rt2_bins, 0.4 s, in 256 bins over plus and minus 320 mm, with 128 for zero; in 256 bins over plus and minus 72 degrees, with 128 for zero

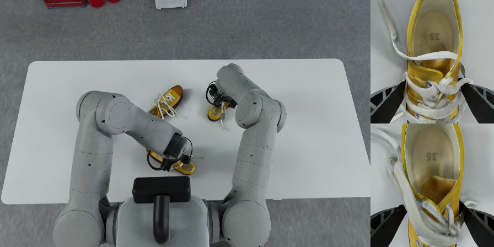R 528 -249 25, 8 -5 -100, 58 81 0, 79. L 255 -14 25, 0 0 -100, -87 49 0, 79. Camera 14 -42 1157, 34 -2 -94, -2 -100 2

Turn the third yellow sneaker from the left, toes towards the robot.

0 129 127 139 130 126 129 139 129 134 144 128 128 128 138
